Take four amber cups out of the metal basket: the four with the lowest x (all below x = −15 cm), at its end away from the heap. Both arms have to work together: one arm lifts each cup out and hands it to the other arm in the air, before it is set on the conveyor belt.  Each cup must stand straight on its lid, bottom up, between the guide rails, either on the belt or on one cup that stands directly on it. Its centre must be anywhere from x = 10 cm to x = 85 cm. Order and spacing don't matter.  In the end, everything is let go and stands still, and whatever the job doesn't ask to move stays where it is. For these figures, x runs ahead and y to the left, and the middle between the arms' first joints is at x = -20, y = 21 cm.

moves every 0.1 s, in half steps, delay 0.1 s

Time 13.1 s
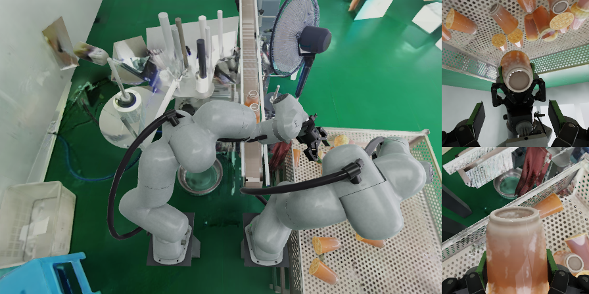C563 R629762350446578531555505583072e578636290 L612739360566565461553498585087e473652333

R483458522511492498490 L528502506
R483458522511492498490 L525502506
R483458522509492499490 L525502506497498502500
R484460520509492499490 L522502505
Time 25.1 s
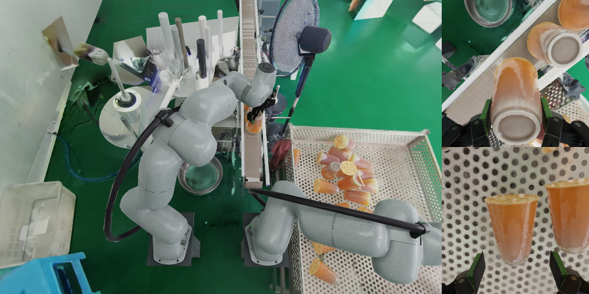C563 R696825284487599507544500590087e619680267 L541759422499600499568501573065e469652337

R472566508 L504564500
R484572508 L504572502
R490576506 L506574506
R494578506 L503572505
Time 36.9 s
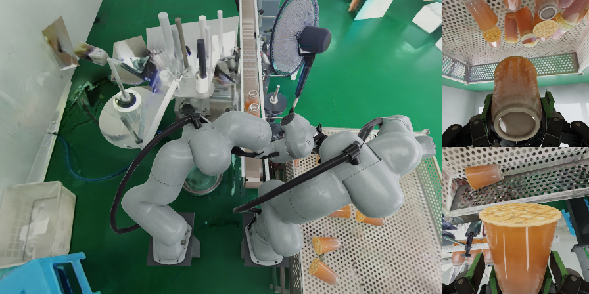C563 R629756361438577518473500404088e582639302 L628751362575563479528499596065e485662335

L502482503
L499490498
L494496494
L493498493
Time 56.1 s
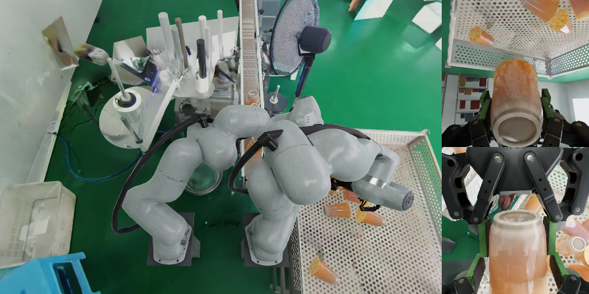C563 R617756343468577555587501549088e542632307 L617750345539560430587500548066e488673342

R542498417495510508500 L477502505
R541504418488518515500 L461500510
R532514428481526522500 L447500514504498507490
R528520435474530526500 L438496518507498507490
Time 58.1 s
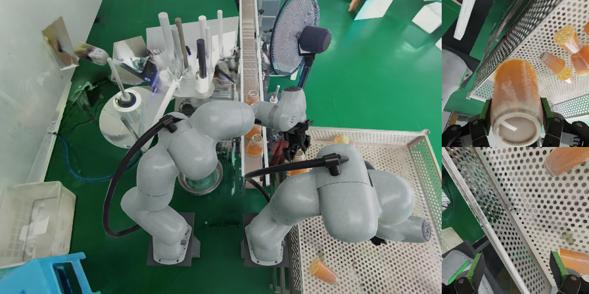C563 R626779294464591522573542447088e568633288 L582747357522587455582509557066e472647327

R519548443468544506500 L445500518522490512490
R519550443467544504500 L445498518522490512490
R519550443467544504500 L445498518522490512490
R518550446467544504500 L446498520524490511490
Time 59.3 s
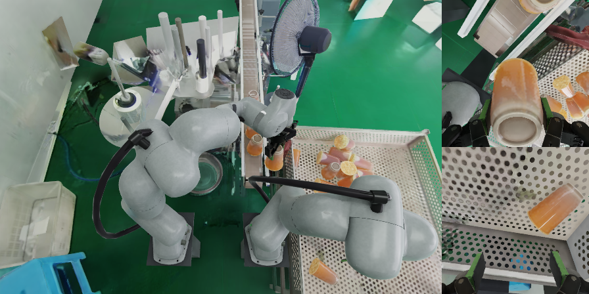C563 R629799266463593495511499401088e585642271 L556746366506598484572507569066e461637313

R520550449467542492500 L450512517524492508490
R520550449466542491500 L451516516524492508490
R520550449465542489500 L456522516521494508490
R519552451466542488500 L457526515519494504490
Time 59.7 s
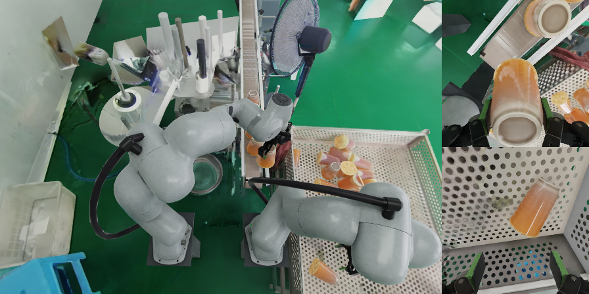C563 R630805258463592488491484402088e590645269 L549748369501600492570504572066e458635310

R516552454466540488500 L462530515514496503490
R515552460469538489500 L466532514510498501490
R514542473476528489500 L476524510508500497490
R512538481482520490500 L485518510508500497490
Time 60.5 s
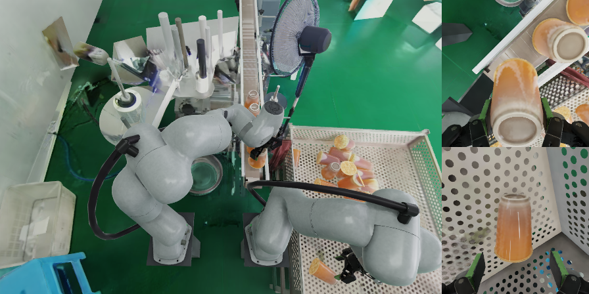C563 R630817247464590476459462417088e600654268 L541756370499600497567503574066e457635309

R508522495493506493500 L494508509505504497490
R508522495493506493500 L494508509505504497490
R508522495493506493500 L494508509505504497490
R510516496494504494500 L496504509505504497490
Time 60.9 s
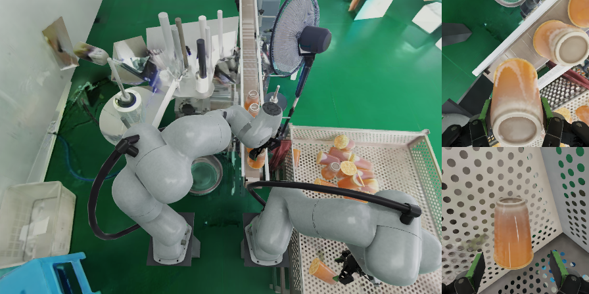C563 R629819245464590475456460420088e602655268 L540757371499600497567503575066e457635309

R510512501497500495500 L498502508505504497490
R511506503 L501500509505506497490
R512504504499498494500 L501498509505506497490
R512502504499498494500 L501498509505506497490
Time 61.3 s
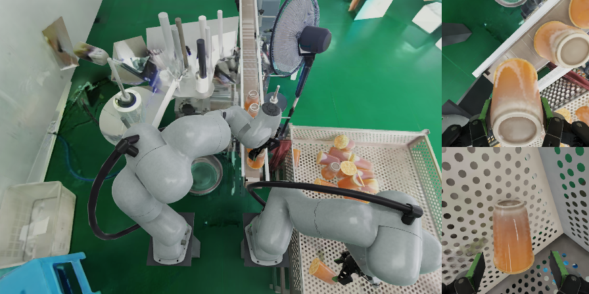C563 R629821245464590475454459421088e603657268 L540758371499600497566503575066e457635309

R510502505 L501498509505506497490
R506502506 L500498507503506498490
R502502503 L498498504
L497498502
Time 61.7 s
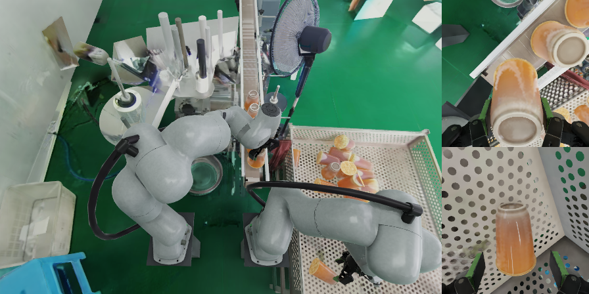C563 R631821245466590474454460421088e603657268 L540758371500600499568501574066e457635309

R497500502
R496500500
R497500502
R497498502
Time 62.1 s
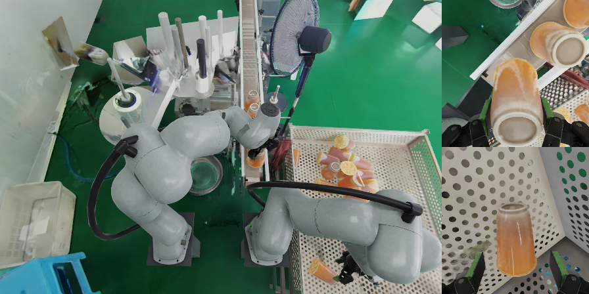C563 R631821245466590473454460421088e604657269 L540757372500600499569500573066e457634308

R497498502
R497498502
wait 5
R485512498505500497500 L503508501503498501490
R468526499512500493500 L503514501
R459544495517498489500 L503534501
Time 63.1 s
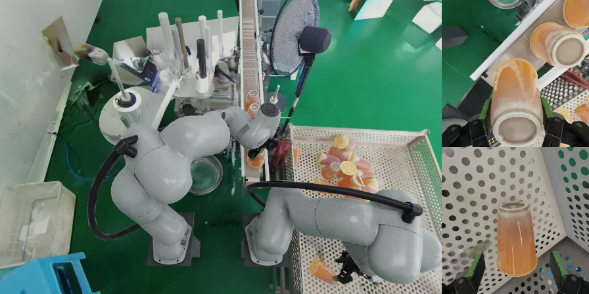C563 R630822246468591475454462420088e604657267 L539758372500600500569500572066e457634308

R457558492521498489500 L503554498
R465568489516498492500 L506570499
R473574486512498497500 L509584499
R480578487507498500500 L510588501
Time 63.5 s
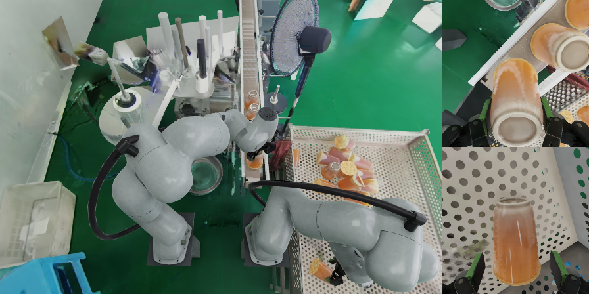C563 R624828245473595482452470418088e604660264 L538762372500600501570499572066e458635310

R487580487 L513590501498494501490
R500564486 L512574504498494501490
R508546486 L512556504498494501490
R514528489 L510538505498494501490
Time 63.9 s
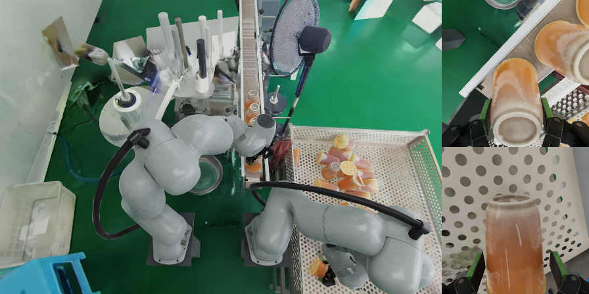C563 R619838244473595486452473417088e609667261 L539774371500600501570499571066e461638315

R517516489 L510524505499494503490
R516510488497498499460 L512516504501494502490
R511510488497498499460 L512514504501494502490
R508510490497498499460 L514514503500492500490
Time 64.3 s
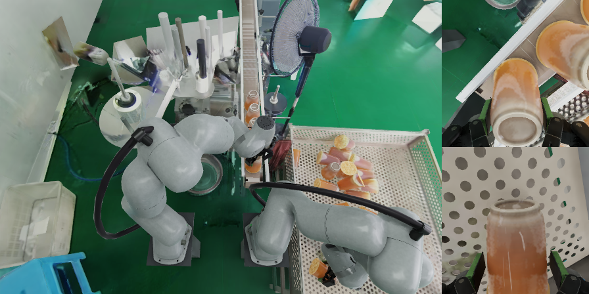C563 R621839244473595485452473416074e610669261 L538775371500600501570499571066e462638316

R503510493498498501466 L513516501498492501490
R507480496500500500466 L513516501498492501517
R512450500500500500466 L513514501498494501517
R515420502 L512512504500498500517
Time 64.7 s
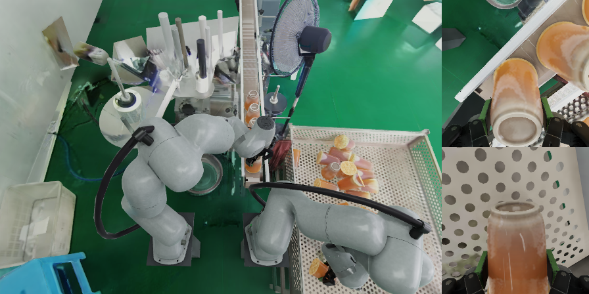C563 R621839243474595484452473416074e610668262 L539776371500600501568500573071e463639317

R511418503 L509508504500500500512
R507398507508486505490 L502482499
R496386512517472508490 L498456497
R486384523526462512490 L494430494
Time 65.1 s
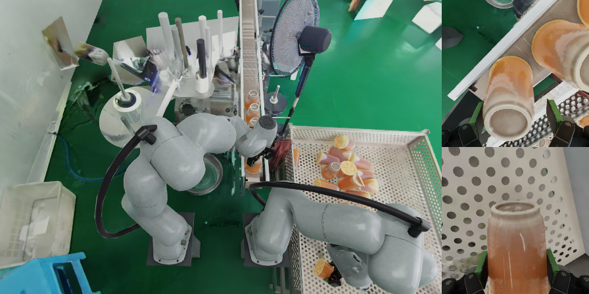C563 R626832244474595484457474414074e605663261 L541775373500600501568499573083e463639317

R482386528531458511490 L490408492
R475400535531456511490 L499398484496500500500
R470418542531454509490 L509396478492502498500
R468424558531454509490 L520420468487504494500
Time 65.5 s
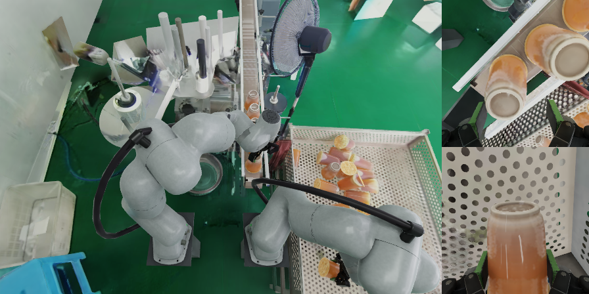C563 R627821247473596492478486403074e597655259 L543764375500600503567498574083e461637314

R468426570531452509490 L527448464481508493500
R470422576530452507490 L532472464478510491500
R470418576529452505490 L535488466475512490500
R468416572528450504490 L541496467475514490500
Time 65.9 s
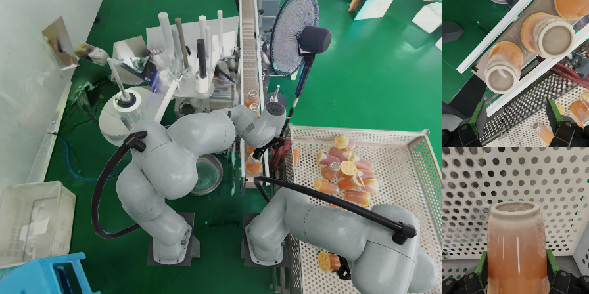C563 R627816258472596501502502400074e591650259 L548757372503600497568500573083e460636312

R465414569528450504490 L547500470474514488500
R464416567529450501490 L551504473474514488500
R463418566529450501490 L551502473474512485500
R462420564528450499490 L552502474474512485500
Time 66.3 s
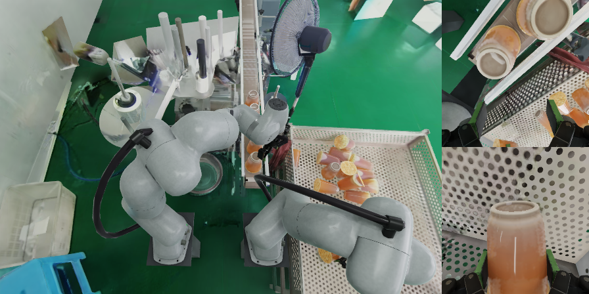C563 R627809269471595509523516404074e586646261 L554757370507599490571502570083e462638315

R461422562527450497490 L551498475474512485500
R462424559526450496490 L551496475474514485500
R461426558526450496490 L551494475474514485500
R461428555523450495490 L551494475473514484500
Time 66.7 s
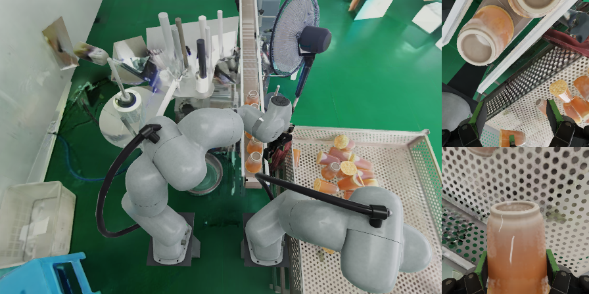C563 R626800282471594519548531418074e579640267 L562758368512597481574505567083e466641319

R463430554523450495490 L552494477473512484500
R463432554524452492490 L552494477472512482500
R465434553524452492490 L553494476474512481500
R464436551524450490490 L553492476474512481500
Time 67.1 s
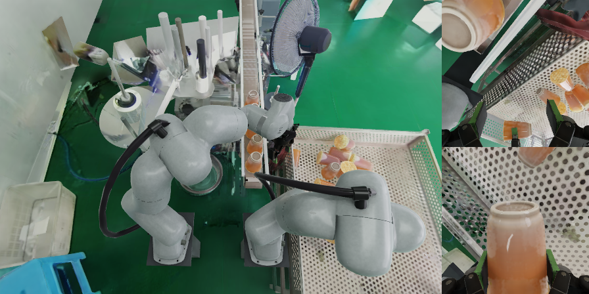C563 R624792294470592527566540437074e574636276 L569758366516595472576506564083e469644324

R465438550523450488490 L555490475474512481500
R465440550523452488490 L555486475474512481500
R468442551522452486490 L556484477473514479500
R471442556524452485490 L556480477475514478500
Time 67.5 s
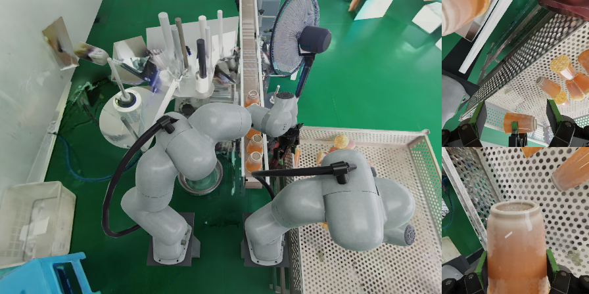C563 R622784303469589533581543460074e568633288 L576759364520591464579507561083e472648328

R474442561524452482490e427490595 L554478478475512478500
R477442564526454481490e427494586 L554472478475512478500
R478440566529454479490 L554470478473512477500
R480438567531456478490 L554464478473512477500
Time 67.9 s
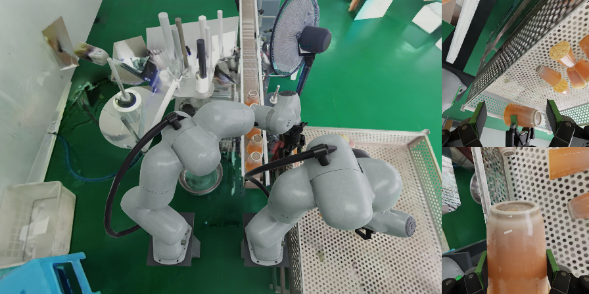C563 R621778314467587538590541485074e562632297 L583758362524587456581507558083e475652332

R482438566532456475490 L554462478473512477500
R485436566532458475490 L559454477475510475500
R487436570533458474490 L563448477474510474500
R486434572534458472490 L571440474474510474500
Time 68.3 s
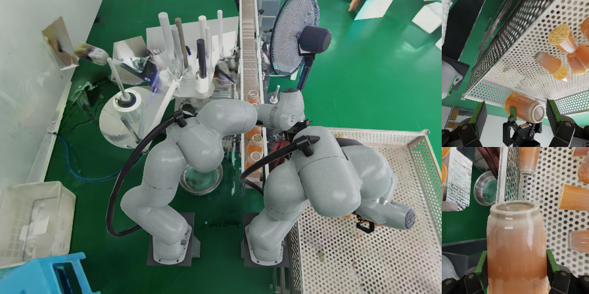C563 R619772322467584543594533508074e557632302 L589755361527582450583507556083e477655335

R489432576536458470490 L577434475474512474500
R491432576536460470490 L581430475474512474500
R491430576536460470490 L584428476476510473500
R494436565531468474490 L573436478478508476500
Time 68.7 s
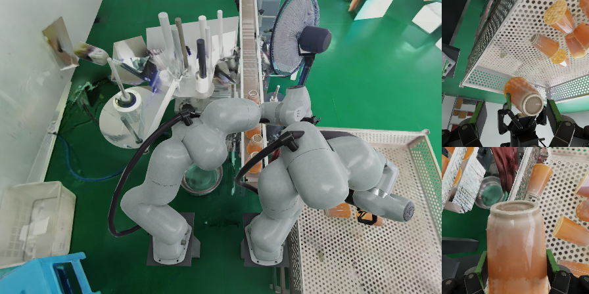C563 R617765334466580549592518534074e550632306 L600748358532575442585505552083e480661338

R498444553524478478490 L558446480480508479500
R498454542518486484490 L545454481484506482500
R498458534515490486490e457506515 L537458484485506483500
R499462532516490488490e463504512 L530458484486504485500
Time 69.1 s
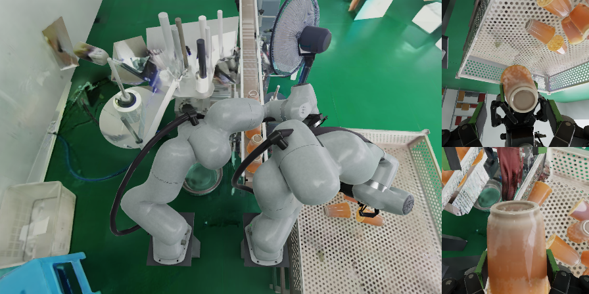C563 R617761340467579551590509544074e546632307 L606745357534571438586503551083e483665340

R500462531516492488490 L527458483486504485500
R499464529517492489490 L525458484486504485500
R499462529515492490490 L525460484486506485500
R500464526514494491490 L523462483487504487500
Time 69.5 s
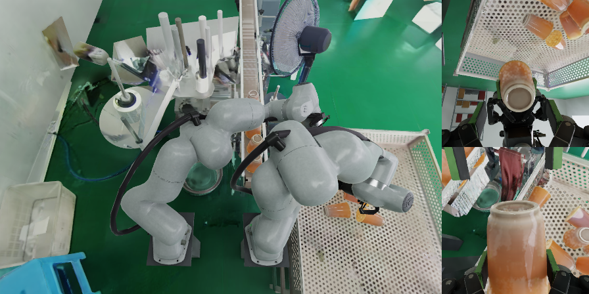C563 R617759342467578553588506547074e545632307 L608744357535570437586502550083e484667341

R499466522511496491490 L518464484488504489500
R500470519511498491490 L515466486488504489500
R500470514511498491490 L512466485488504489500
R500472514510498494490 L510468486489504490500
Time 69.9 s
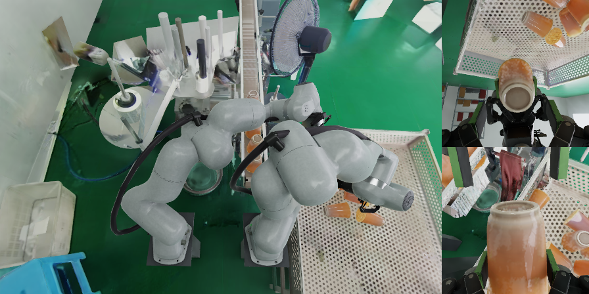C563 R617759343467578553588505548074e544632307 L609743357535569437587502550083e485668341

R499472513510498494490 L510468486489504490500
R498478508507498493490 L508474490492504491500
R501484502504500495490 L504482495495502492500
R501492497 L501492497497502495500
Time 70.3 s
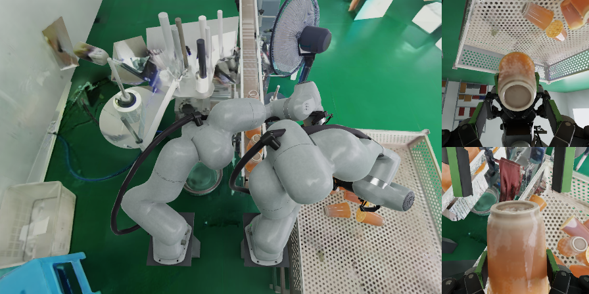C563 R617755345468576556587500549074e542633309 L611739355536565434587501549083e485668341

R499500494
R497506495 L496500500
R498508497
R499506498
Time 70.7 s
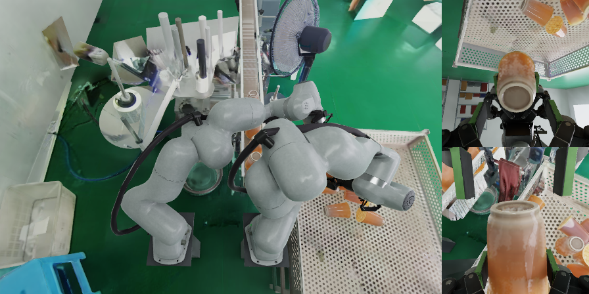C563 R616755345469577556587500549074e540633310 L611739355537564433588500548083e485669342

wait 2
R502502503
R502502503
R502502503
R502502503
R502502503 L502516492499500498500
R502502503 L507532481498498497500
R502502503 L514542470
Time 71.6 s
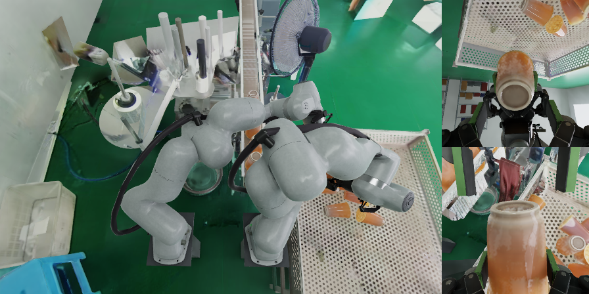C563 R616755345469577556588500548074e540633310 L611739354537564432588500548083e485669342

R504502502 L522548463497496495500
R504500502 L527548460
R506500501 L528546459
R506500501 L522534472
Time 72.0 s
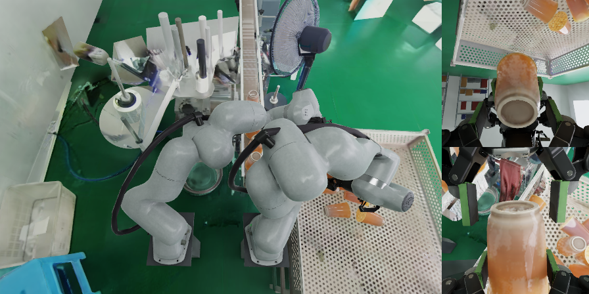C563 R616755345468576556587500548074e540633310 L613746348538561430588501548083e486670342

R506498501 L517520482
R506498501 L511510495
L507506500
L508506502504498500492
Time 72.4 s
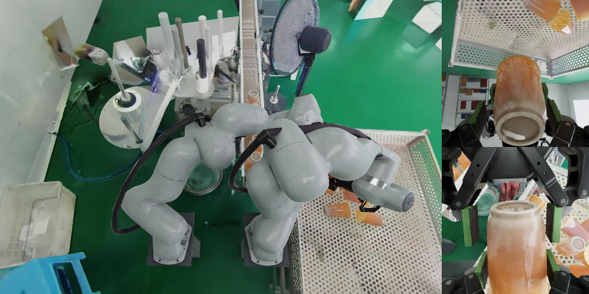C563 R616755345468576557587500548074e541633309 L614748346538561430588501548083e487671342

L507508500504498500492
L506508499504498500460
L505508497503498501468
L503508498503500501469
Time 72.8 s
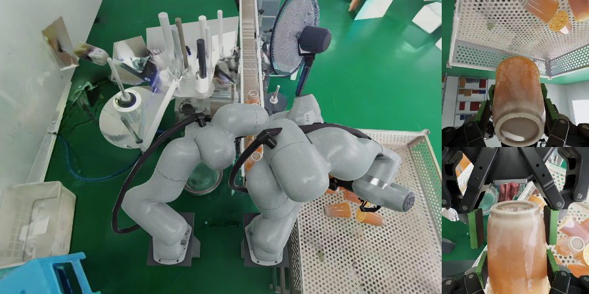C563 R617755345469576557587500548074e541633309 L615748346539561431587500549070e487671342

L499508494501500502477
R500500500500500500514 L499508494501500502477
R498500501500500500514 L499508494501500502477
R498500501500500500514 L499508494
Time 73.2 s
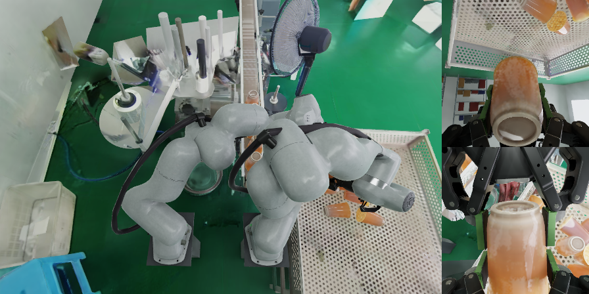C563 R617755345469576557587500548076e541633309 L616748347539561431587499549066e487671341

R497500499500500500511 L500506496
R494504499 L504494500
R493504497 L506484506
R493504497 L505482508
